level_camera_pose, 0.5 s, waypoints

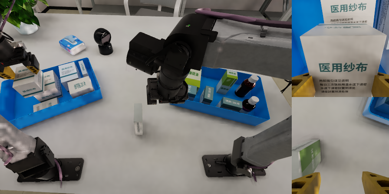R 57 370 249, -2 98 22, 100 1 6, 48. L -442 377 369, 1 100 -1, 92 0 40, 61. Camera 540, 1 82 58, 100 -1 0
R514592312498598522600501506048 L390594342501600499592500540061

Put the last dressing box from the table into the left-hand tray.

R498592310500597525600500503047 L365600343498600502589501545020
